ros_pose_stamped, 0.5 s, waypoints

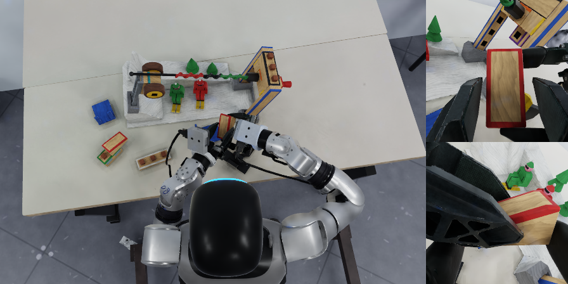R 294 -15 113, 45 80 -41, 89 -34 31, 63. L 289 -4 129, 82 -55 -17, -46 -80 40, 44. Camera -32 36 1013, 31 -1 -95, -4 -100 0
right_pose: {position: {x: 0.2945, y: -0.0148, z: 0.1134}, orientation: {x: -0.642, y: -0.540, z: -0.510, w: 0.191}}
right_gripper: {position: 0.0630}
left_pose: {position: {x: 0.2894, y: -0.0040, z: 0.1288}, orientation: {x: 0.761, y: -0.069, z: 0.564, w: 0.312}}
left_gripper: {position: 0.0442}

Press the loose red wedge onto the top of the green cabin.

right_pose: {position: {x: 0.2946, y: -0.0147, z: 0.1136}, orientation: {x: -0.642, y: -0.540, z: -0.510, w: 0.191}}
right_gripper: {position: 0.0499}
left_pose: {position: {x: 0.3034, y: -0.0114, z: 0.1247}, orientation: {x: 0.764, y: -0.065, z: 0.563, w: 0.309}}
left_gripper: {position: 0.0453}
